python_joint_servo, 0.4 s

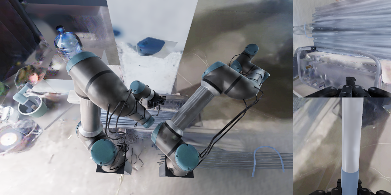R joints 47 -29 55 -135 -92 7, 745 -730 -12, 22 -25 -94, 77 64 1, 23. L joints 46 -70 142 -192 -108 -49, 380 -99 31, 13 -55 -83, 4 84 -55, 0. Camera -125 -8 999, 49 2 -87, 5 -100 1
right.servo_j([0.819, -0.505, 0.959, -2.361, -1.612, 0.118])
right.gripper.move(0.023)
left.servo_j([0.796, -1.228, 2.478, -3.345, -1.876, -0.850])
left.gripper.move(0.000)

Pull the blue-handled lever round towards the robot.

right.servo_j([0.635, -0.627, 1.201, -2.480, -1.655, 0.234])
right.gripper.move(0.022)
